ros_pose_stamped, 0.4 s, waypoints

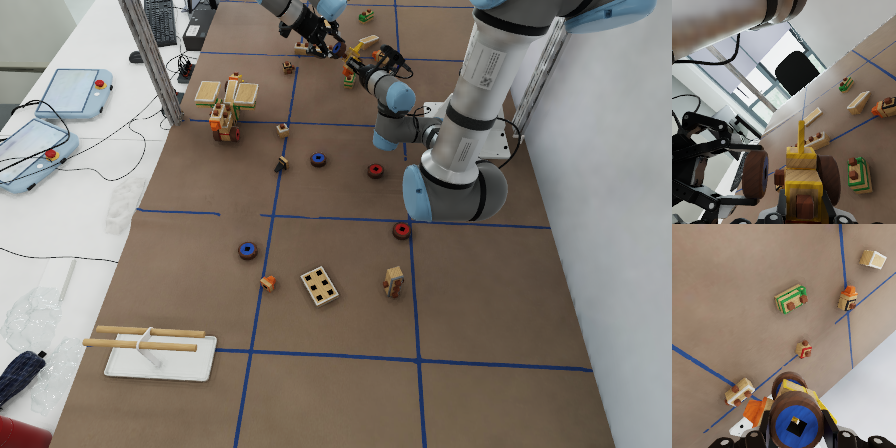R 430 -108 222, -72 -12 -69, -37 -77 52, 52. L 377 -71 191, 41 -87 -27, -72 -13 -69, 31. Camera 385 1124 1007, 2 -57 -82, -100 -4 0
right_pose: {position: {x: 0.4297, y: -0.1076, z: 0.2219}, orientation: {x: 0.874, y: -0.283, z: -0.350, w: 0.182}}
right_gripper: {position: 0.0518}
left_pose: {position: {x: 0.3771, y: -0.0708, z: 0.1909}, orientation: {x: 0.455, y: -0.652, z: 0.597, w: 0.102}}
left_gripper: {position: 0.0313}

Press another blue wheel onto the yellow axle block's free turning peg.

right_pose: {position: {x: 0.4280, y: -0.1071, z: 0.2175}, orientation: {x: 0.871, y: -0.297, z: -0.344, w: 0.188}}
right_gripper: {position: 0.0123}
left_pose: {position: {x: 0.3770, y: -0.0708, z: 0.1908}, orientation: {x: 0.455, y: -0.653, z: 0.597, w: 0.102}}
left_gripper: {position: 0.0000}
